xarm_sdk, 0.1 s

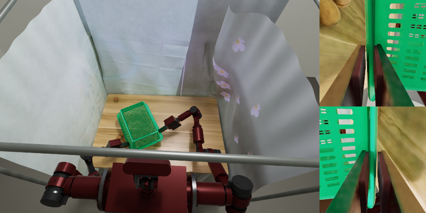R 452 -41 106, -41 80 -44, 20 -39 -90, 8. L 333 190 109, 42 -80 -44, 21 -38 90, 8. Camera -97 -39 1393, 51 1 -86, 5 -100 2
right.set_servo_cartesian([451.6, -40.7, 106.1, -116.3, -0.1, 27.1])
right.set_gripper_position(72)
left.set_servo_cartesian([333.4, 190.2, 108.7, 115.8, 0.2, 27.6])
left.set_gripper_position(70)

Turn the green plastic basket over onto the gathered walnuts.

right.set_servo_cartesian([449.8, -31.7, 99.5, -118.0, -0.2, 28.5])
right.set_gripper_position(0)
left.set_servo_cartesian([325.7, 196.0, 102.3, 118.4, -0.1, 28.7])
left.set_gripper_position(0)
